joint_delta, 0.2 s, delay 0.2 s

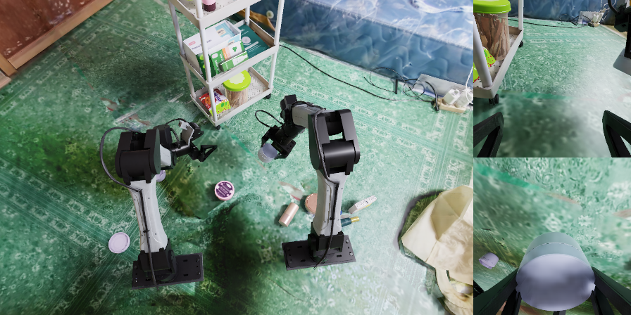R joints 2 122 77 -43 -24 44, 381 -147 171, 1 41 -91, -66 -68 -32, 64. L joints 0 137 62 39 58 20, 463 86 164, 42 -85 -32, -84 -50 21, 97. Camera -114 14 1070, 47 -3 -88, -11 -99 -2

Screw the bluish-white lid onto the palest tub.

R511510508489545485459 L579460461416399454501
